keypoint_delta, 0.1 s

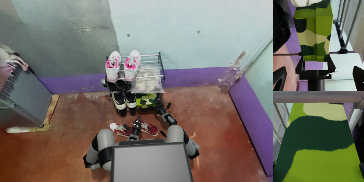R 137 1182 634, -51 -1 86, 1 100 2, 81. L -2 1174 470, 29 -2 96, 1 -100 -2, 88. Camera 1448, -2 84 54, 100 2 0

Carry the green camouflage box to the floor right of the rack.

R500492476499540500499460499 L500500500500496500500505500
